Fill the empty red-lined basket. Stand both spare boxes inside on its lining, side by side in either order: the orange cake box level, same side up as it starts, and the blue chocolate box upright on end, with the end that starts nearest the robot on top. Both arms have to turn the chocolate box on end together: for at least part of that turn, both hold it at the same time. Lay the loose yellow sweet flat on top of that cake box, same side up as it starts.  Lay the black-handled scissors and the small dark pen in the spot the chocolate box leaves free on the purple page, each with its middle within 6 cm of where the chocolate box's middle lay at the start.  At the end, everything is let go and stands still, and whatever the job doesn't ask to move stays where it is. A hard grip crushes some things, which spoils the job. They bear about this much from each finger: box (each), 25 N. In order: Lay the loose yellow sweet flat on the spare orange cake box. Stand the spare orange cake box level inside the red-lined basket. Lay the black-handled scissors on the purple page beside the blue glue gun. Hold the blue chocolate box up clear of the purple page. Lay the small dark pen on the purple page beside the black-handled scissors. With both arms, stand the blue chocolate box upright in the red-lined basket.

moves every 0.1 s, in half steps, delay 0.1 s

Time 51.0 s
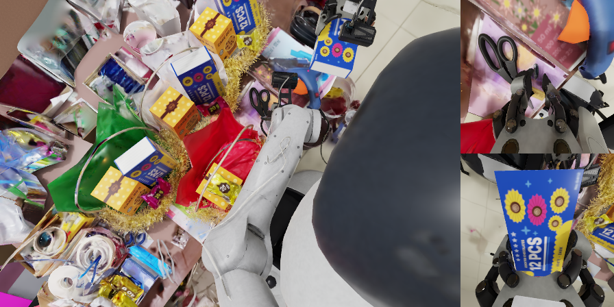C581 R569695352491592463404501527104e612577341 L540744322503593536600499493016e504667228

L559460481515534480500
R495504481498506501500 L559444458525526480540
R488506463497512503500 L556426439532516482540
R483510437494516502500 L532408438539516484540
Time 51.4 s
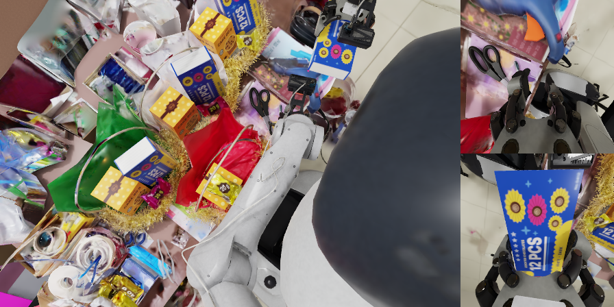C581 R568696349488592462405501531104e613576340 L553731315524584549595489472047e494670216

R478512422493520503500e505492493 L503396446544516485540e441514388
R475514405490524503500e502492493 L473392460546522486540e435498391
R474514400490526503500 L460392470546526486540
R476512406491522505500 L451406481541522490531
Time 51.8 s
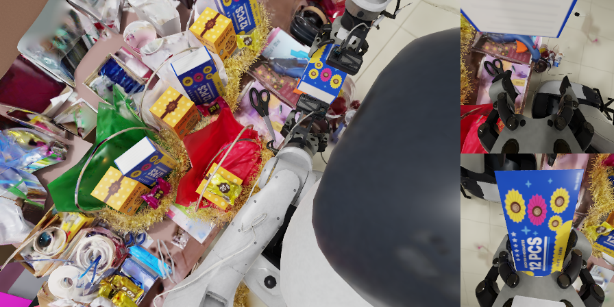C581 R562699332479590461412500548104e614576339 L552708306543560568588492453103e482670197

R479510420493520503500 L455418482536520494517
R484508439494514502500 L467440488527514496506
R488506453494510502500 L474458493517508496500
R494504477496506501500e493500503 L487478497509506498500
